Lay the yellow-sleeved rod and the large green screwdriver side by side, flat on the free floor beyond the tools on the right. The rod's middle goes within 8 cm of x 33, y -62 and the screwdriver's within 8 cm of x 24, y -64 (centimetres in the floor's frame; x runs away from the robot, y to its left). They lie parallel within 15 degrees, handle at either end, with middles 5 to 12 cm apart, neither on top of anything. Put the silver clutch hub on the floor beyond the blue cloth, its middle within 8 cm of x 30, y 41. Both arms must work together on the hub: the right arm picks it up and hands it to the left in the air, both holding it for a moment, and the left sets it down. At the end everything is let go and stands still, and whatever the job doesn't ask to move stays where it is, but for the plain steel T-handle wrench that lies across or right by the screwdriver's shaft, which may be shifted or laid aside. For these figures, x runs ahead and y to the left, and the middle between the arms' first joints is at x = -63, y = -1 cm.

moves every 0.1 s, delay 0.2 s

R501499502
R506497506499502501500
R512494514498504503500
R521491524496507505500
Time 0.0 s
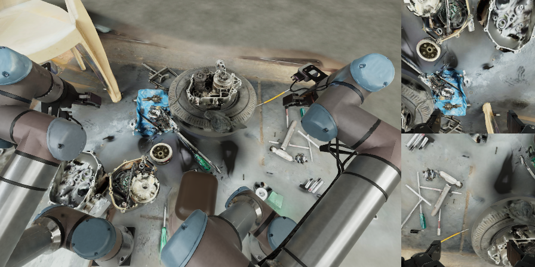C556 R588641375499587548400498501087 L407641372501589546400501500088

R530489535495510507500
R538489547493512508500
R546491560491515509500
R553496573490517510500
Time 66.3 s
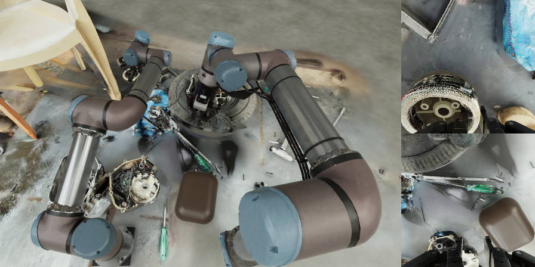C556 R500667375476594476571500430032 L399729502457590501496500400019

L501506500
L501512500
L502518500
L502517500
L502518500
L502517500
L502515500
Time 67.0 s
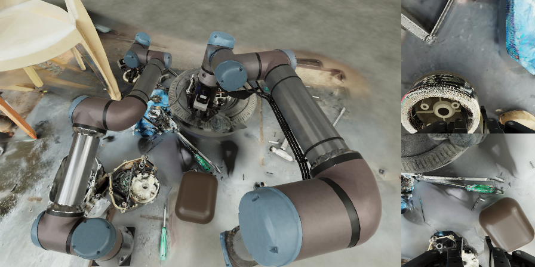C556 R500667375476594476571500430032 L399732502457590502496500400019

L502512500
L501510500
L501509500
L501507500500500500514
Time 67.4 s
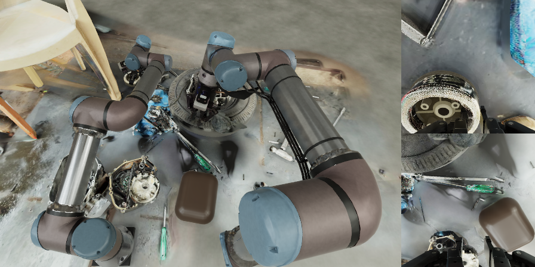C556 R500667375476594476571500430032 L399736502457590502496500400019

L501505500500500500514
L501503500500500500514
L501502500500500500514
L501502500500500500508
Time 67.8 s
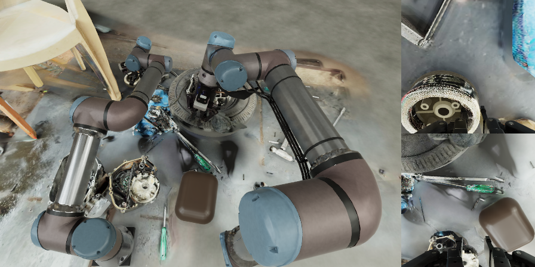C556 R500667375476594476571500430032 L399737502457590502496500400022

L501502499
hold
hold
hold
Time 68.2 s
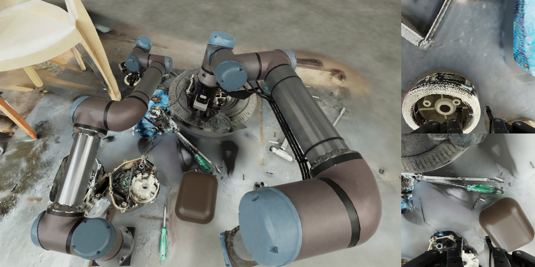C556 R500667375476594476571500430032 L399738502457590502496500400032

hold
L500497501
L500497501
L506486500
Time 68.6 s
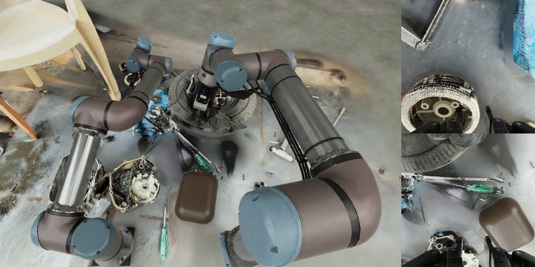C556 R500667375476594476571500430032 L399738502457590501496500400032

L512475499
L523461487
L533450475
L541445462
L545444453
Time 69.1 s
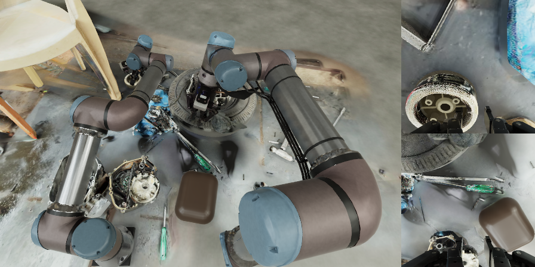C556 R500667375476594476571500430032 L402733501457590502496500400032

L542450453
L538456456
L527469468
L517480479
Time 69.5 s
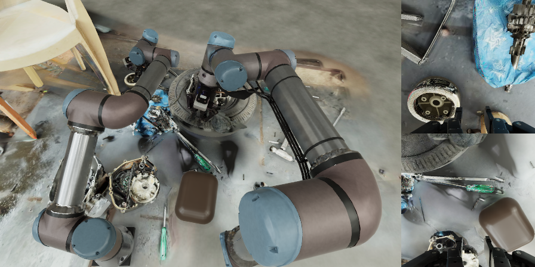C556 R500667375476594476571500430032 L412720492457590502496500400032

L509489488
L504495494
L502498497
hold
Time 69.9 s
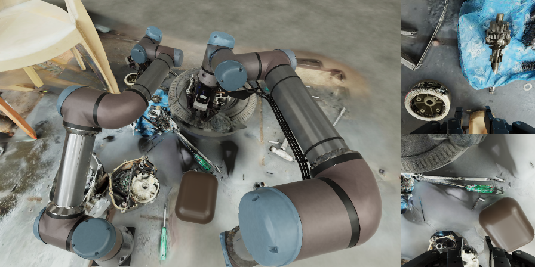C556 R500667375476594476571500430032 L417714486457590502496500400032

hold
hold
hold
hold
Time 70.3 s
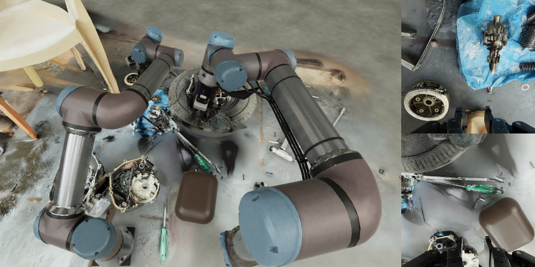C556 R500667375476594476571500430032 L418714485457590502496500400032

hold
hold
hold
L499502500
L499502500
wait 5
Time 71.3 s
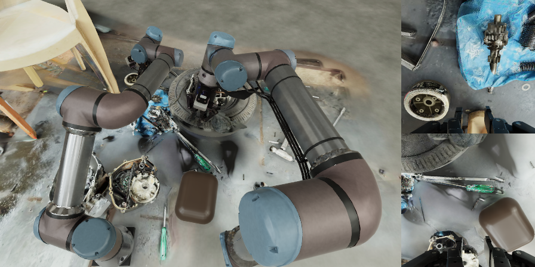C556 R500667375476594476571500430032 L417714485457590502496500400032

hold
hold
hold
hold
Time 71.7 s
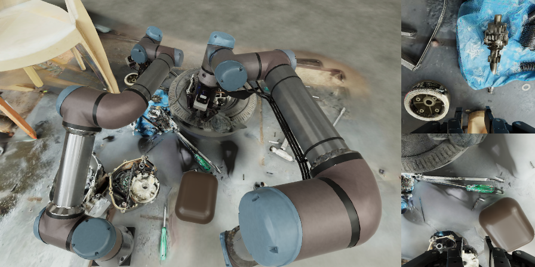C556 R500667375476594476571500430032 L417714485457590502496500400032

hold
hold
hold
hold
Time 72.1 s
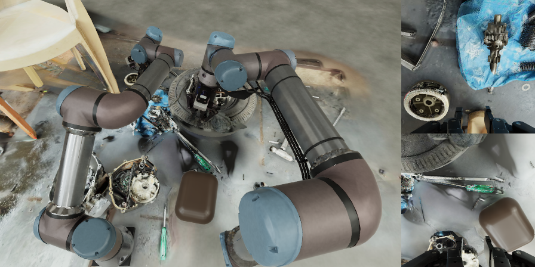C556 R500667375476594476571500430032 L417714485457590502496500400032

hold
hold
hold
hold
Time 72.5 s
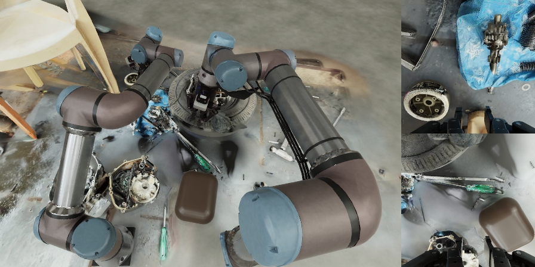C556 R500667375476594476571500430032 L417714485457590502496500400032

done
